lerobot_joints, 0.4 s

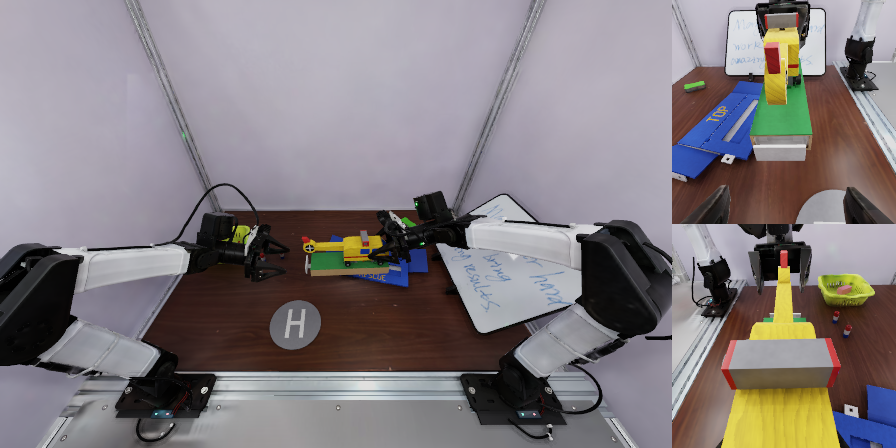R joints 29 88 59 -10 -58 -34, 266 -93 210, -4 94 -34, 100 4 -2, 44. L joints -20 79 40 5 64 33, 252 148 187, 4 -97 -25, -100 -4 -2, 72. Camera -171 0 651, 78 1 -63, 0 -100 -1
{"right_j1.pos": 28.8, "right_j2.pos": 88.3, "right_j3.pos": 59.1, "right_j4.pos": -10.4, "right_j5.pos": -58.0, "right_j6.pos": -33.6, "right_grip.pos": 47, "left_j1.pos": -19.9, "left_j2.pos": 79.3, "left_j3.pos": 40.1, "left_j4.pos": 5.1, "left_j5.pos": 63.8, "left_j6.pos": 32.6, "left_grip.pos": 78}

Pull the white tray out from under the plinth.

{"right_j1.pos": 29.1, "right_j2.pos": 88.2, "right_j3.pos": 59.1, "right_j4.pos": -10.7, "right_j5.pos": -58.0, "right_j6.pos": -33.7, "right_grip.pos": 0, "left_j1.pos": -22.7, "left_j2.pos": 82.5, "left_j3.pos": 39.7, "left_j4.pos": 10.5, "left_j5.pos": 61.1, "left_j6.pos": 28.6, "left_grip.pos": 78}
